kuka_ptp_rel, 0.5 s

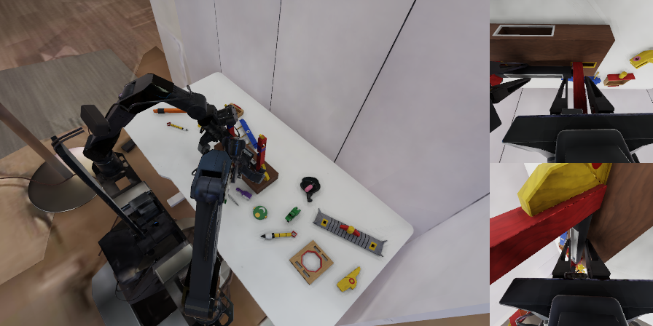R joints 40 133 -65 -25 -12 118, 424 -25 67, 69 28 -67, -70 0 -72, 25. L joints -36 133 -96 30 14 146, 415 80 91, 45 -3 -89, 1 100 -3, 33. Camera 30 -471 900, 37 43 -82, 76 -65 0

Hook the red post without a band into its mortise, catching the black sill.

R: GRIP(0.0)
L: PTP_REL {A1 -0.15, A2 -0.07, A3 0.45, A4 -0.02, A5 -0.55, A6 0.00}
L: GRIP(34.1)
